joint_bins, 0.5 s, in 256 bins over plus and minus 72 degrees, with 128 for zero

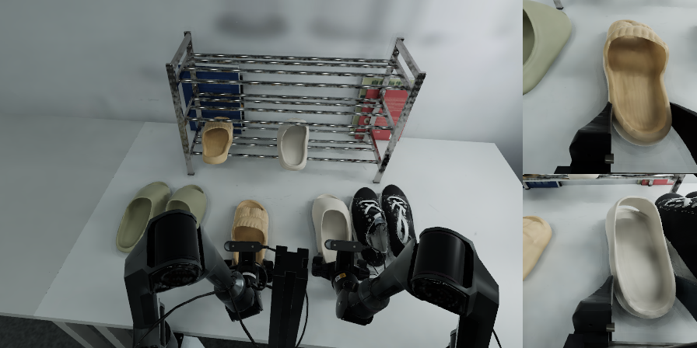R joints 68 111 -28 74 -53 -12, 261 -99 24, 82 -1 -57, 0 -100 0, 84. L joints -71 103 -24 -90 -48 21, 226 135 22, 75 7 -66, 7 -100 -2, 76. Camera -197 63 806, 69 6 -72, 9 -100 0

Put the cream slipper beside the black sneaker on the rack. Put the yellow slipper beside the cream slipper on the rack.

128 127 127 129 128 126 106 129 127 128 128 128 129 89
